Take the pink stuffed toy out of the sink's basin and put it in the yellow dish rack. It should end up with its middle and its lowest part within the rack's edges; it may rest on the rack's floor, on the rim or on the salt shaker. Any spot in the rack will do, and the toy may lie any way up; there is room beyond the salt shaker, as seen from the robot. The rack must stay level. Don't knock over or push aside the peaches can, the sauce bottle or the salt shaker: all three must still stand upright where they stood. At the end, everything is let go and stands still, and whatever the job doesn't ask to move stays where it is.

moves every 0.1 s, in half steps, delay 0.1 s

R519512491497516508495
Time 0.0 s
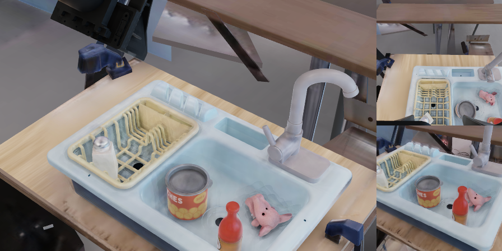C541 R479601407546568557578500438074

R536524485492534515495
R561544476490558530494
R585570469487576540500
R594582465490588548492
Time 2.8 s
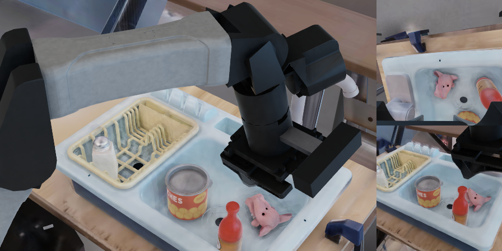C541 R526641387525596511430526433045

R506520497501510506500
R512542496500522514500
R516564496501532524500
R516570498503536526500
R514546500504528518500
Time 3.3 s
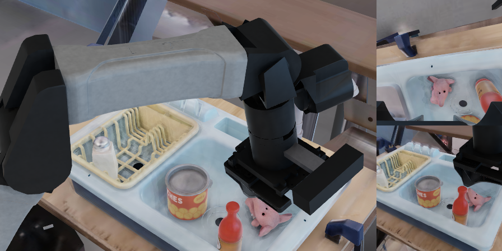C541 R527648386517598508422518440045

R509530507506526511500
R506522511507524507500
R504524514507522507500
R500532512505518507500
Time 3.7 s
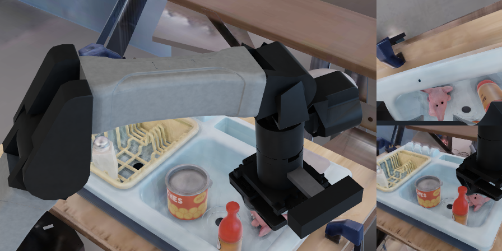C541 R529654386511599509414514451045

R493538509503514510500
R491540509501512510500
R491536509501510510500
R491534509501506508500
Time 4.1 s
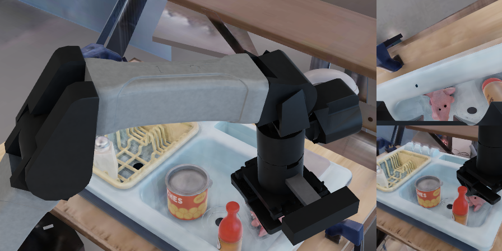C541 R529656387510599510410514458045

R489534511501504506500
R489532510501504506500
R489528508499502506500
R489522506
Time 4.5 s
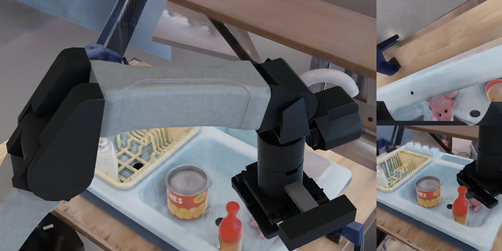C541 R530659388509599511409513461045

R491520505
R490518503
R490518503
R490518503
R490514503
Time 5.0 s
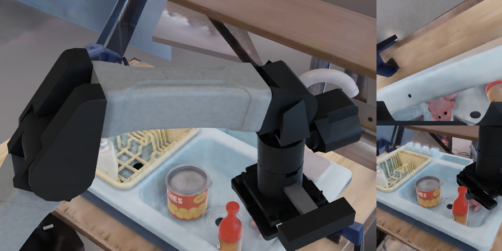C541 R530660388509599511409512461045

R492510503
R497504504
R497502504
hold
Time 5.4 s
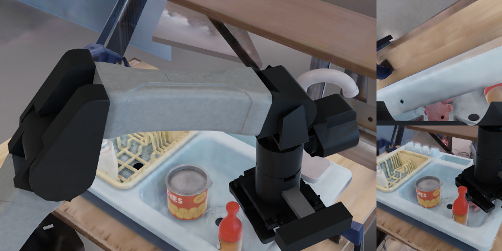C541 R529662388507599510408511461045

hold
hold
hold
hold
R502498500500500500460
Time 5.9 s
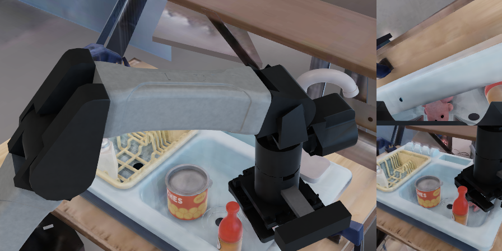C541 R528662388507599510409511461045

R502498500500500500460
R502498500500500500469
R502498500500500500481
R502498500500500500482
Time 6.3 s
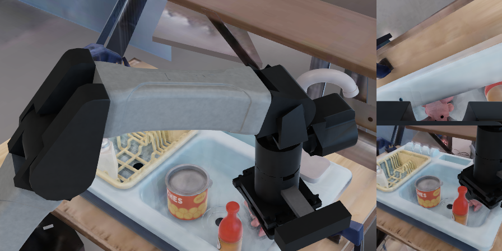C541 R528662388507599510409511461018

R502498500500500500483
hold
R502496500
R502494500
R499480504501496494490
R497464506501494490490
R487444510502486486490
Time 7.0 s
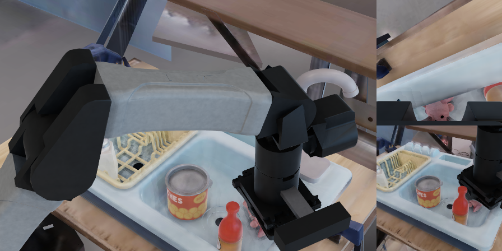C541 R528662388506599510408510461018

R480422513501480480490
R465400513501468474490
R453386510500458470490
R441400510499452474490
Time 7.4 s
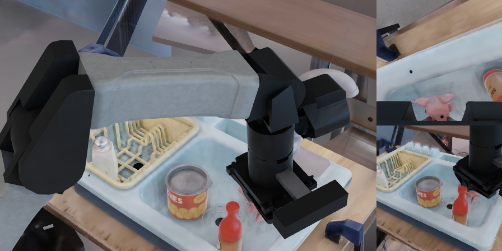C541 R526655392512599512413516453018

R436422506495450478490
R452456500492464487490
R469476492493478491490
R482484486495490493490
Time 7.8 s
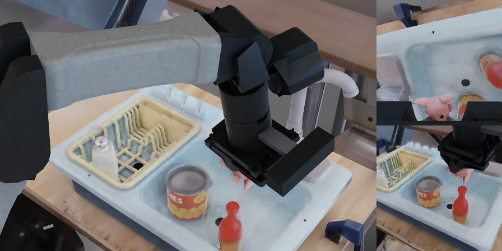C541 R519644395517597516426523437017

R488484485495494495490
R490478487497496492490
R492476489499496492490
R493480491499496494490
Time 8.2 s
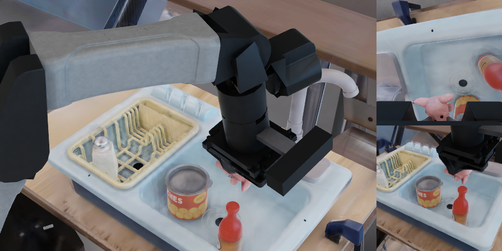C541 R518645394517597515428522434017

R495486495
R497498496
R497504496
R498504498
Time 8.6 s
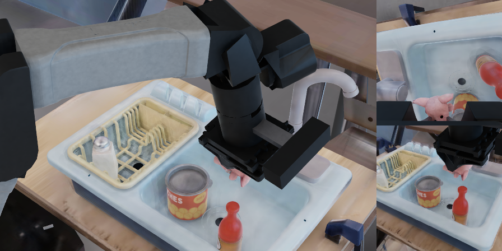C541 R517642394519597515430524433017

hold
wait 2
R483496506494482501490
R463490513488464504490
R443486526482438500490
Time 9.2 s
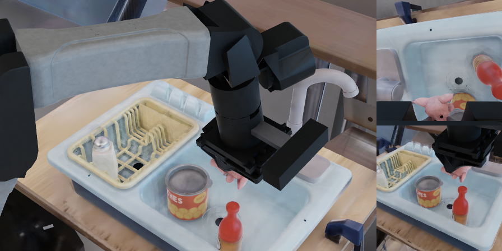C541 R514643393516598513432520430017

R441480540481420494490
R437488543481410490490
R435498539479406491490
R436504535476404489490
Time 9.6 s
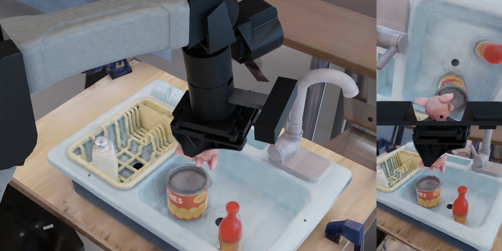C541 R502640399511599509464512407017

R436504533476402489490
R440510532476402487490
R443514530474404489490
R455528524472406490490
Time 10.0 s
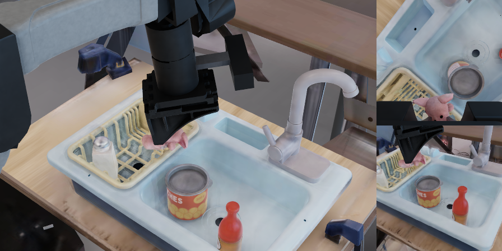C541 R489641406512599503515502401017

R467540523470408490490
R486552514472424490490
R500556512475436491490
R507556505475454495490
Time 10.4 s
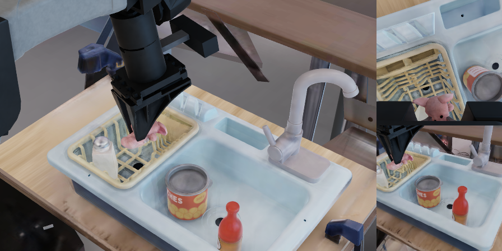C541 R481645410517598499556490418017

R509556505479464497490
R509558507481470496490
R507556507482474498490
R505552507484478498490
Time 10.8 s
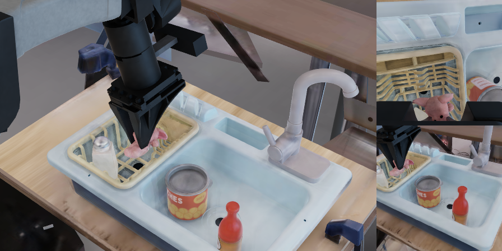C541 R482649411522598496569482430017

R505548509486482500490
R505540505488488502490
R503534506490494501490
R503530506492496501490
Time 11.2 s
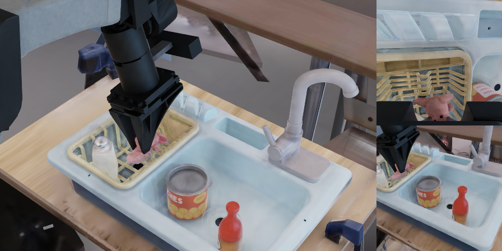C541 R482652411523597494574478437017

R501530506494498503490
R501530506494498503490
R499530506494498503490
R499526504494498503490
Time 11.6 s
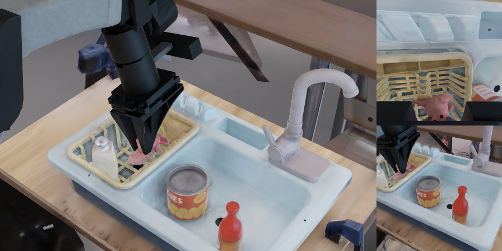C541 R483654411524597493575477438017

R498516502
R500506502
hold
hold
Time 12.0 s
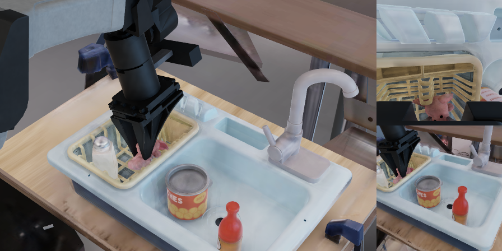C541 R483656412523597491576477439017

hold
R500500500500500500527
R500498500500500500527
R500498500500500500524
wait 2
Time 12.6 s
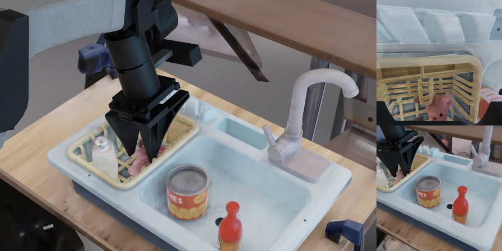C541 R483656412523597491575477439044

hold
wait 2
R499484504
R497470508
R499440520507500495500
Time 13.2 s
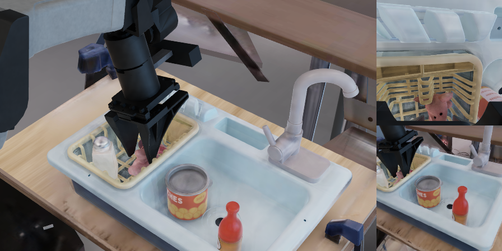C541 R482656411522597490576476439043

R500418534517500490500
R499394540526502480531
R497380541535504475531
R496382533539504473518
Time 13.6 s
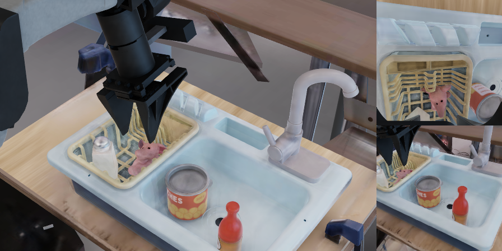C541 R481646415526596494577476440066

R497380525542506470500
R500404516535506477500
R501434506522506485500
R500462500513506492500
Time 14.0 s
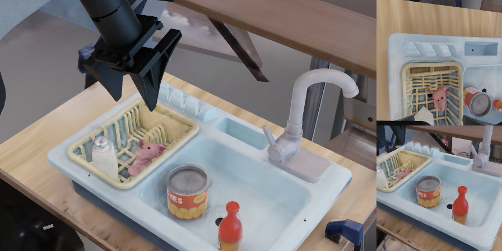C541 R481634419536593508574477437074

R502470502511506494500
R500470502512506496500
R500470502512506496500
R500472502512504496500
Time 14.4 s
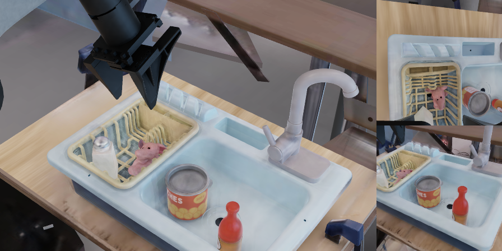C541 R481633419537592508573476436074

R500472502510502497500
R500478502508502497500
R500488502
hold
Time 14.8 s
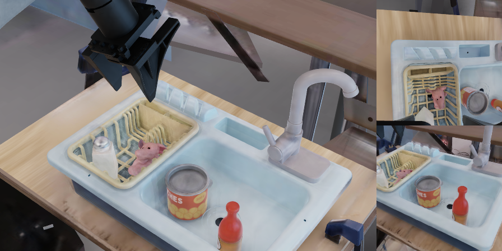C541 R481630420539591512572478434074

R500504500
R500504500
R500504500
R502504500
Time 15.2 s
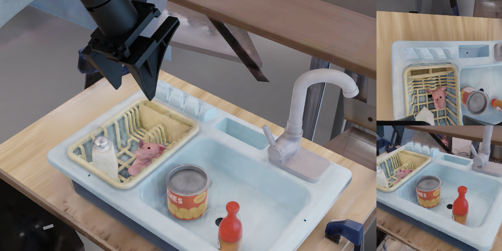C541 R481629420539591512572478434074

R500504500
R500504500
R500506500
R500506498
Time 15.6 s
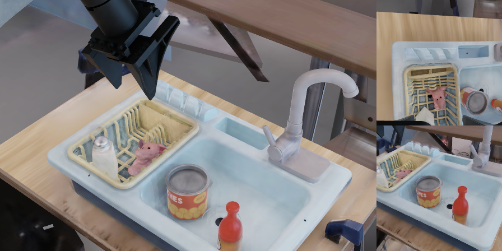C541 R481629420540591513572478434074

R500506500
R500506498
R500506500
R500506500
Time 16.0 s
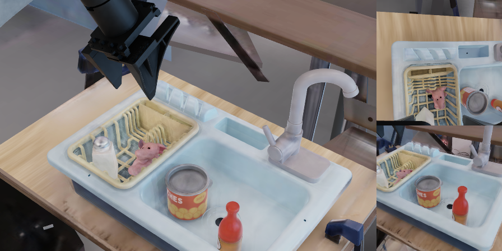C541 R481629420540591513572478434074

R500506500
R500506500
R500506500
R500506500
R500506500
R500504500
R500504500
done
